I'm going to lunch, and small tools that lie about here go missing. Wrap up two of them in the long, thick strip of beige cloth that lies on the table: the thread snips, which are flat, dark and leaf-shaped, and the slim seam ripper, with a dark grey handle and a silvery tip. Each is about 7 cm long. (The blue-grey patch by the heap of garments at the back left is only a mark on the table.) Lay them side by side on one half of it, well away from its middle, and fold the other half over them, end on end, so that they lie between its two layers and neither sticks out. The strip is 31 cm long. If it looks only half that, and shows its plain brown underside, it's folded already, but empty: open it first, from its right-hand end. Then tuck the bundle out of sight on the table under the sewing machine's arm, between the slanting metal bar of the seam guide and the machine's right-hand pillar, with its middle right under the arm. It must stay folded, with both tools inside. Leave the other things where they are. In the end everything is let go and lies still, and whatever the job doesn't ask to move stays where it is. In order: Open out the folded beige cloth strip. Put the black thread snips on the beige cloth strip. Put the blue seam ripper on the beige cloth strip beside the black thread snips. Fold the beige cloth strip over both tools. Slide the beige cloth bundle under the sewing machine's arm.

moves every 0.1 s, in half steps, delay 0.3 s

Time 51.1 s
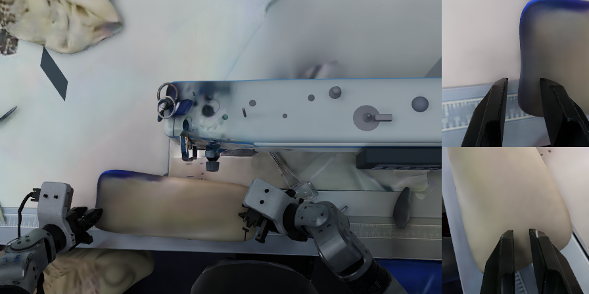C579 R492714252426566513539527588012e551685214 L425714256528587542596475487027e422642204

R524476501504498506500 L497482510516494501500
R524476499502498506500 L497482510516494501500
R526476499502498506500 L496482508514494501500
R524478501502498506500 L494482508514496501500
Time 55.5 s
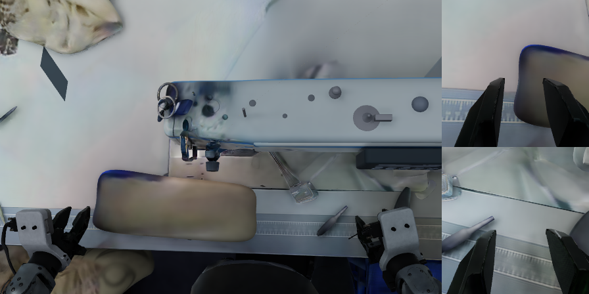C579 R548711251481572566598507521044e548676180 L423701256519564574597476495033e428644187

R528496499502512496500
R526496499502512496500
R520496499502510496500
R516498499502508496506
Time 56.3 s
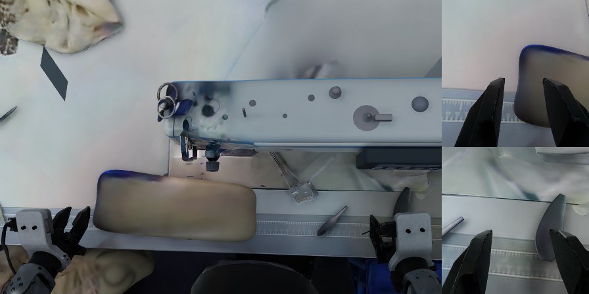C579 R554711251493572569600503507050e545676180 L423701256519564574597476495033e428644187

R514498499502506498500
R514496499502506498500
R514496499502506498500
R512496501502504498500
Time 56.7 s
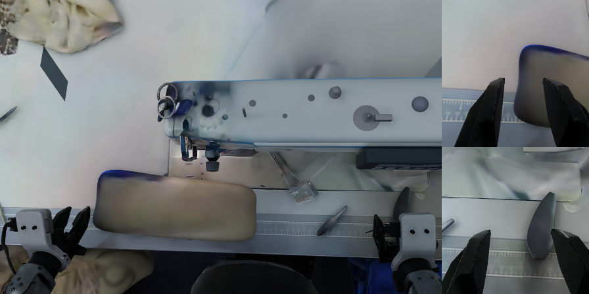C579 R556711251497572569600502502051e544677180 L423701256519564574597476495033e428644187

R512496501504504498500
R512496499502506498500
R510494501504506496500
R510494499502504496500
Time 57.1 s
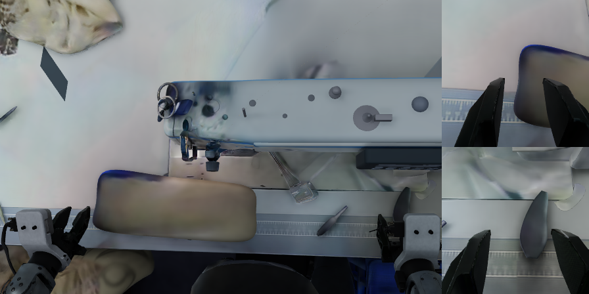C579 R558711251499572569600502499051e544677180 L423701256519564574597476495033e428644187

R510494501504504496500
R512494501
R512494501504504496500
R510496499
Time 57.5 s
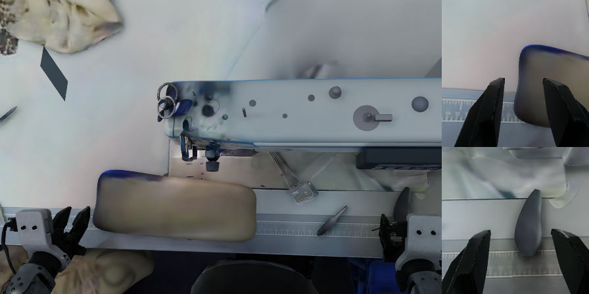C579 R559712251502572569600501496051e543677180 L423701256519564574597476495033e428644187

R506494500
R506494500
R506494500
R504494500
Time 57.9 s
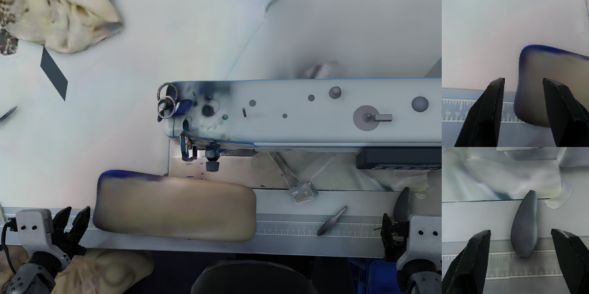C579 R560712251504571570600500494051e543677180 L423701256519564574597476495033e428644187

R502496500
hold
hold
hold
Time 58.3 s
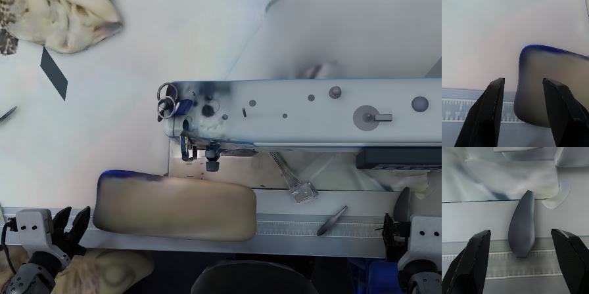C579 R561711251505571570600500494051e543677180 L423701256519564574597476495033e428644187

hold
R504512506498496500500
R507524512496492500500
R506530510496494500500
R502530504
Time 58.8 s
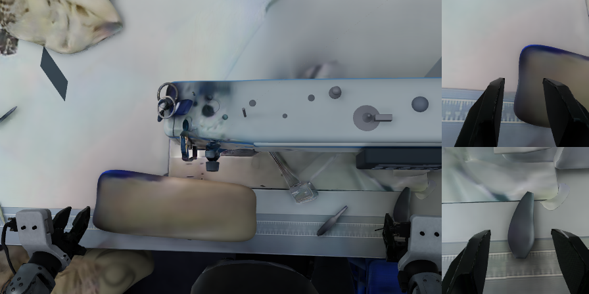C579 R561711251505571571600499494051e543677180 L423701256519564574597476495033e428644187

R498526500
R496526500
R498520500
R498516500
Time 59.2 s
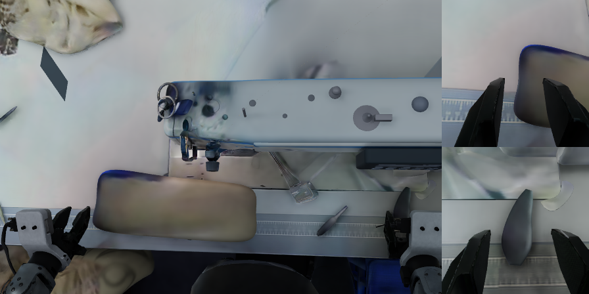C579 R562715252503572570600499497051e544678181 L423701256519564574597476495033e428644187

R498512498498500502494
R496512496496500502494
R496510494496500502488
R496510494496500502488
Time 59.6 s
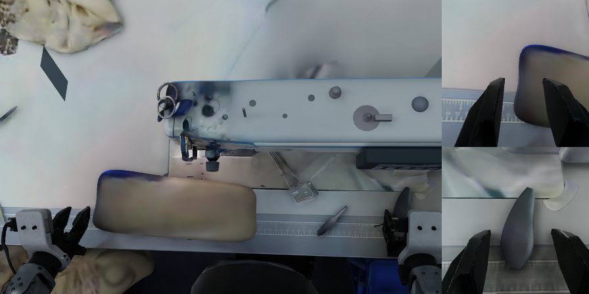C579 R563717253504570571600498497050e544678181 L423701256519564574597476495033e428644187

R496510494496500504488
R496510494494500504488
R498510494496502502488
R498510494496500502488
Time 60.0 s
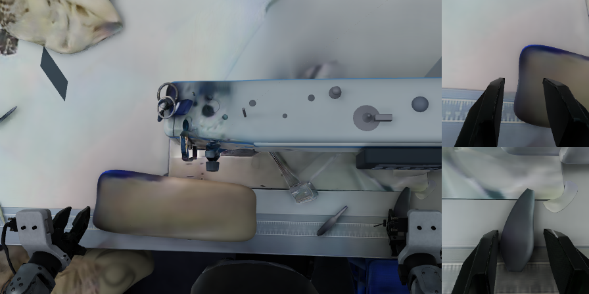C579 R562717253503570571600498498034e544678181 L423701256519564574597476495033e428644187

R498508494496500502488
R498510492496500502494
R498508494496502502494
R498496494496502502494
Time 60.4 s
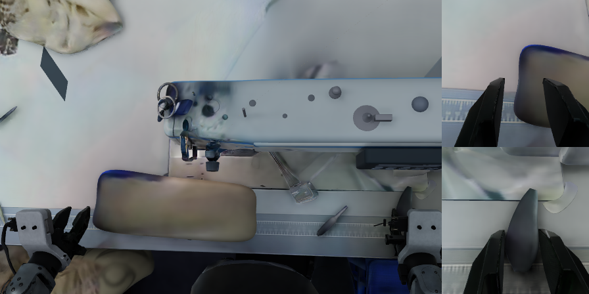C579 R562717253503570572600497498027e544678181 L423701256519564574597476495033e428644187

R498482494496502502504
R498462494
R500444500
R500454506
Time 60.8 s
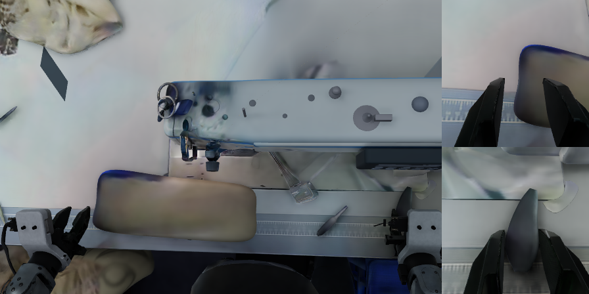C579 R562717252503572570600498497027e544678181 L423701256519564574597476495033e428644187

R498474506
R498490506
R498490506
R498492506
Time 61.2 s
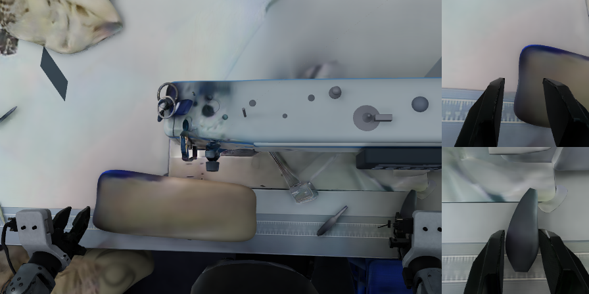C579 R562711251504573568600498496027e546678182 L423701256519564574597476495033e428644187

R498492508
R500494506
R500496504
R500496502
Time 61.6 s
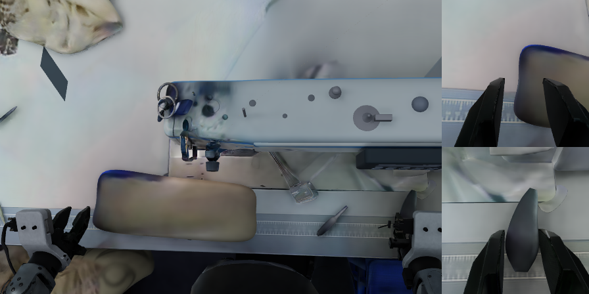C579 R562711251503572569600499496027e546678182 L423701256519564574597476495033e428644187

hold
hold
hold
hold
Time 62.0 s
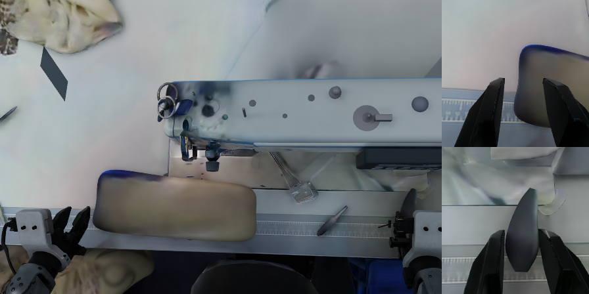C579 R562710252503572570600498497027e546678182 L423701256519564574597476495033e428644187

R492500502498484500500
R482500503500468500500
R476500503500458502500
R472502501500458502500
R462500500500458502500
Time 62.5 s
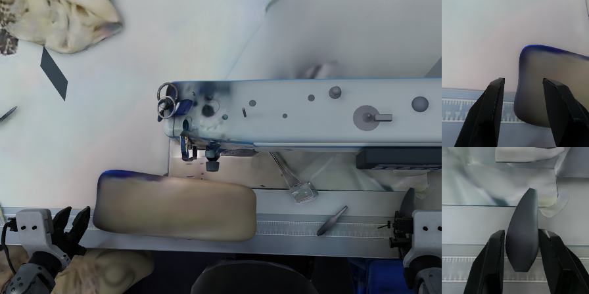C579 R561709252498572570600497506027e548677181 L423701256519564574597476495033e428644187

R454502496498458502500
R436502495498456502500
R428502494498456502500
R418502492498456502500
